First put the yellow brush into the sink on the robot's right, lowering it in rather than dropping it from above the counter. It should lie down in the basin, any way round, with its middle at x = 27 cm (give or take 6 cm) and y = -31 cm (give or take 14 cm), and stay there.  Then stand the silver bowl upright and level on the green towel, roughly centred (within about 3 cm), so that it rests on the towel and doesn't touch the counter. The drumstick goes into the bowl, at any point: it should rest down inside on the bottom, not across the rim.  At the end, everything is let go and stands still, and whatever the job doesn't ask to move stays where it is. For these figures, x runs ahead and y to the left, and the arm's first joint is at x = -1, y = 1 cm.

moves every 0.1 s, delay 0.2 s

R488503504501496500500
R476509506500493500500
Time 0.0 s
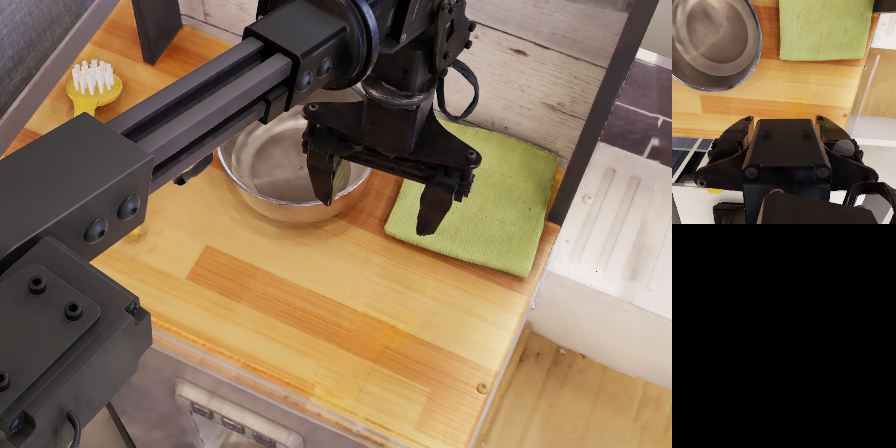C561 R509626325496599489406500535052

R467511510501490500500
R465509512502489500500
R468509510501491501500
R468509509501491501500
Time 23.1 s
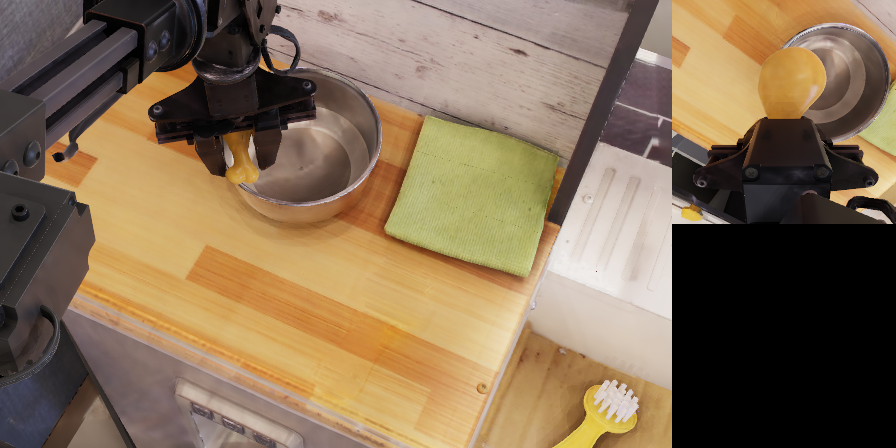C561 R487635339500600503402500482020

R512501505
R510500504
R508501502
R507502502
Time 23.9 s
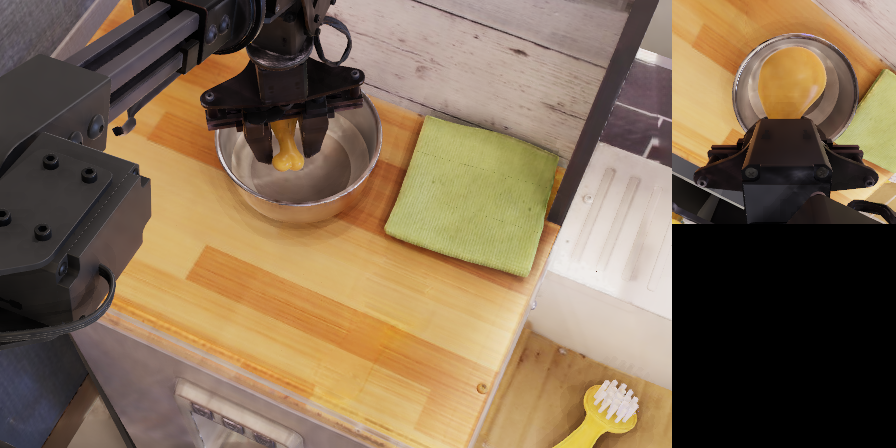C561 R494637343500600502402500483020

R503499501
R502498501
R501498501
R501498501
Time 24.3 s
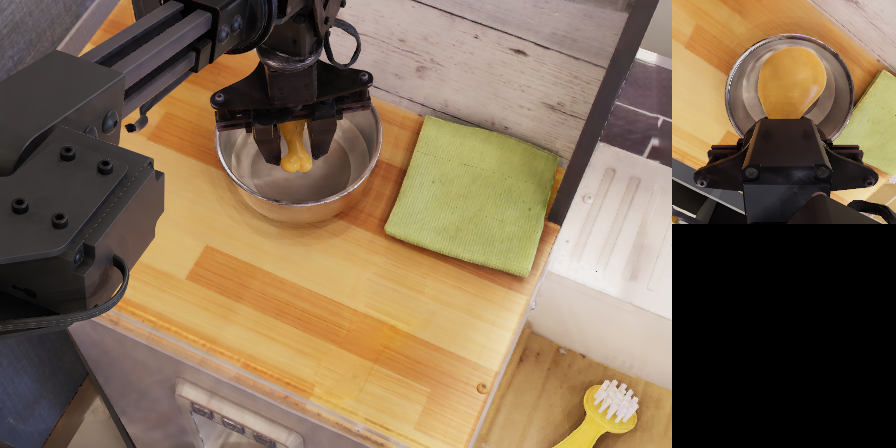C561 R495638343500600501401500483020

R501498501
hold
hold
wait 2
R500509499
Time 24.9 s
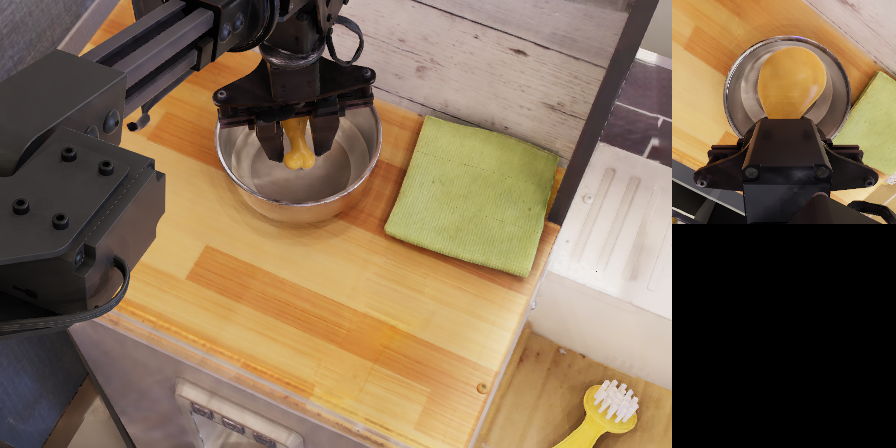C561 R496637343500600502402500483020

R499518499
R499515498
R499513498
R499513499
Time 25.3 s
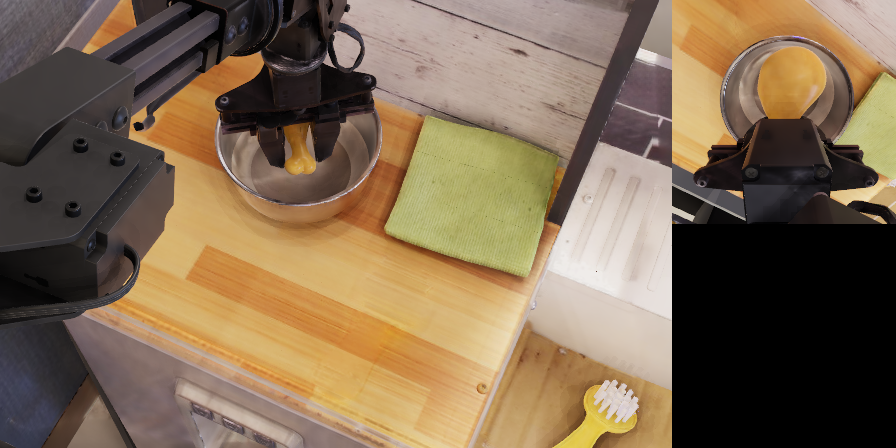C561 R496640343499600501402500483020

R499514499
R499511499
R499509499
R499510499
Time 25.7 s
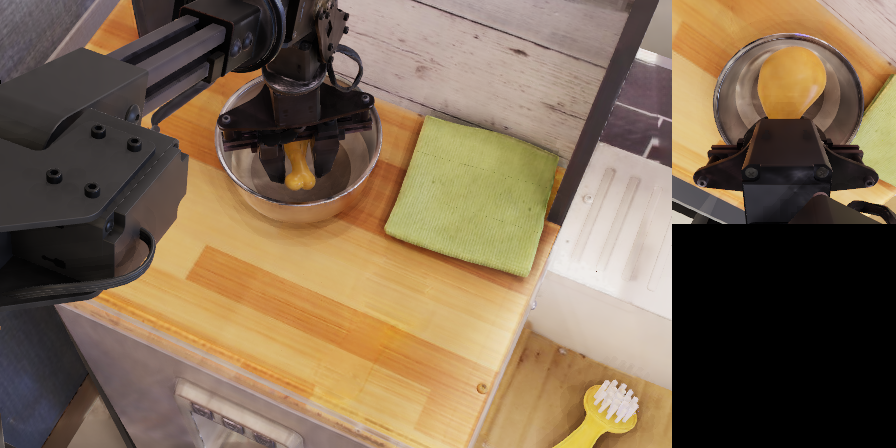C561 R495644343499600501402500482020

R499510499
R499510499
R500508499
R499505499
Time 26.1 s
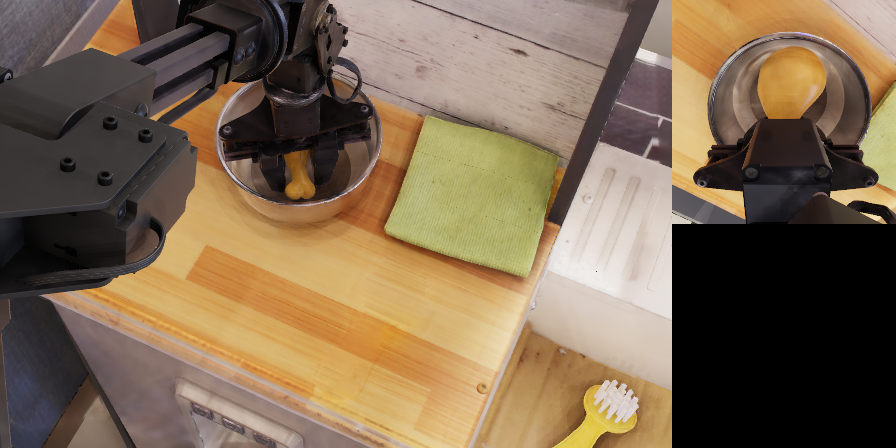C561 R495647343500600501402500482020

R499503499
hold
hold
hold
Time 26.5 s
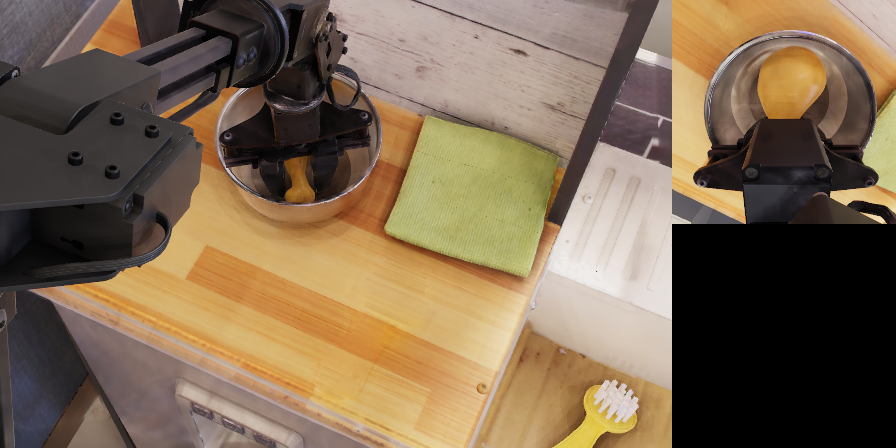C561 R495648343499600500402499482020

hold
hold
hold
hold
hold
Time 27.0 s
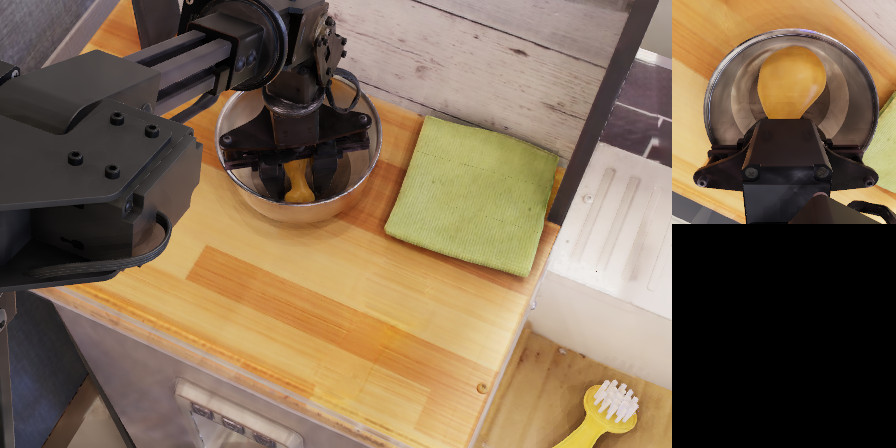C561 R495649343500600501402500482020

R500500501500500500514
R500499501500500500513
R500499500500500500510
hold
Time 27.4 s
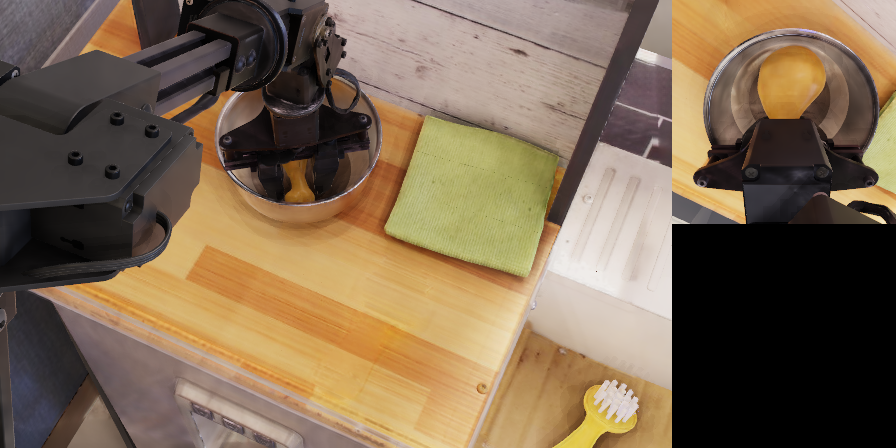C561 R495649343500600501402500482026

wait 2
R500488500
R500477500
R498471501
R496466503
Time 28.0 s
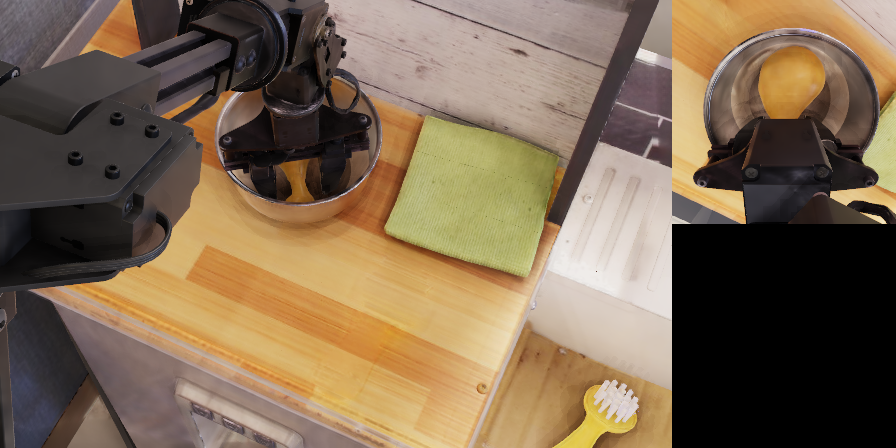C561 R495648342499600500402499482031

R485474506502500495500
R476484508502500490500
R469495510502498489500
R470504507501498491500
